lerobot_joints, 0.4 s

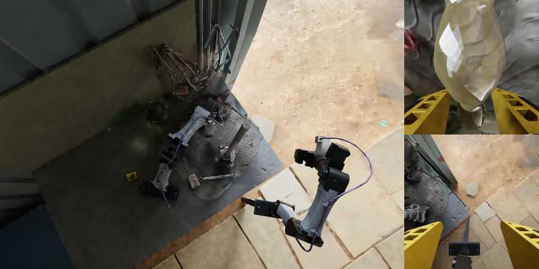R joints -12 76 98 -84 -5 -12, 268 -350 312, 47 -1 -88, 2 -100 2, 93. L joints -23 127 98 -62 -15 46, 400 185 29, 8 25 -96, -93 -33 -17, 61. Camera 60 90 1340, 21 3 -98, 16 -99 0
{"right_j1.pos": -11.8, "right_j2.pos": 76.1, "right_j3.pos": 97.9, "right_j4.pos": -84.3, "right_j5.pos": -5.1, "right_j6.pos": -12.0, "right_grip.pos": 100, "left_j1.pos": -23.4, "left_j2.pos": 127.4, "left_j3.pos": 97.7, "left_j4.pos": -61.8, "left_j5.pos": -15.4, "left_j6.pos": 45.6, "left_grip.pos": 65}

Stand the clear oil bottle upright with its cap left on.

{"right_j1.pos": -11.8, "right_j2.pos": 76.1, "right_j3.pos": 97.9, "right_j4.pos": -84.3, "right_j5.pos": -5.1, "right_j6.pos": -12.0, "right_grip.pos": 100, "left_j1.pos": -23.4, "left_j2.pos": 127.4, "left_j3.pos": 97.5, "left_j4.pos": -61.5, "left_j5.pos": -15.4, "left_j6.pos": 45.6, "left_grip.pos": 56}
